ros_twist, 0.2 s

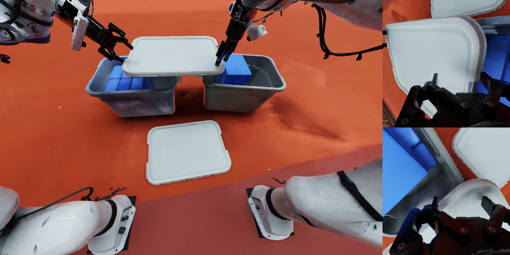R 625 -170 374, -3 21 -98, -74 66 16, 88. L 666 293 394, 5 -66 -75, -5 75 -66, 88. Camera 67 22 694, 50 -5 -86, -6 -100 2

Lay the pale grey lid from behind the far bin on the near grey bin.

right_twist: {linear: {x: 0.000, y: 0.139, z: -0.016}, angular: {x: 0.03, y: -0.01, z: 0.02}}
right_gripper: {position: 0.088}
left_twist: {linear: {x: -0.011, y: 0.140, z: -0.015}, angular: {x: 0.01, y: 0.04, z: 0.04}}
left_gripper: {position: 0.088}
